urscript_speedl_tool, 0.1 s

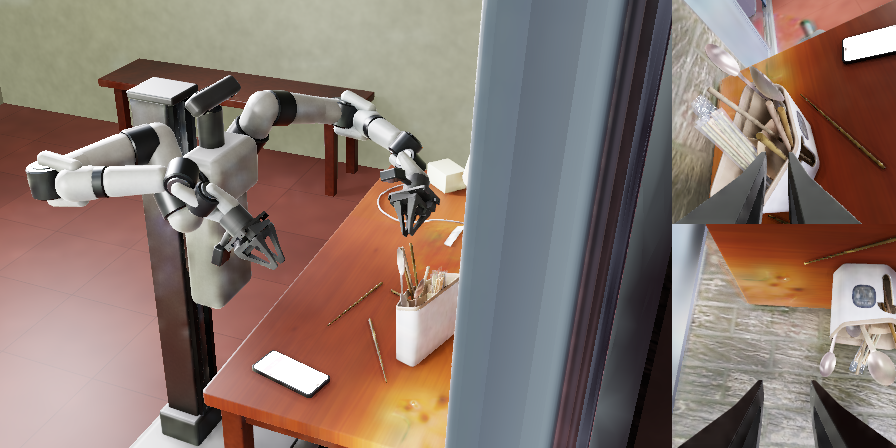R -121 880 1433, 70 63 -35, 39 7 92, 29. L 157 898 1587, -20 49 -85, -78 44 44, 14. Base. Camera 1133, 0 49 87, 100 0 0

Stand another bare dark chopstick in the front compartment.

speedl(in_tool([0.000, 0.000, 0.000, 0.00, 0.00, 0.00]), a=5) # right
rq_move(173) # right
speedl(in_tool([-0.050, 0.075, -0.002, -0.42, -0.28, 1.00]), a=5) # left
rq_move(213) # left
set_base([0.000, 0.000, 0.00])
